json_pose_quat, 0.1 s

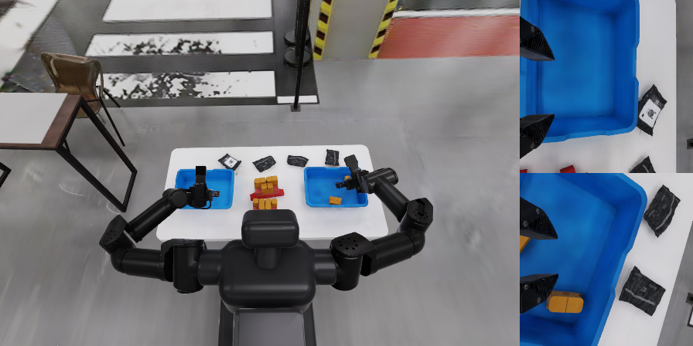R 524 -398 130, 45 15 -88, 35 -94 2, 41. L 447 274 183, 50 0 -87, 0 -100 0, 61. Camera -197 2 1437, 52 2 -86, 0 -100 -2
{"right": {"position": [0.524, -0.398, 0.130], "rotation": [0.033, -0.953, -0.177, -0.243], "gripper": 0.041}, "left": {"position": [0.447, 0.274, 0.183], "rotation": [0.002, 0.966, -0.001, 0.259], "gripper": 0.061}}

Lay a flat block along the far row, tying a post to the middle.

{"right": {"position": [0.533, -0.426, 0.129], "rotation": [0.032, -0.957, -0.142, -0.250]}, "left": {"rotation": [0.001, 0.966, -0.002, 0.259], "gripper": 0.060}}
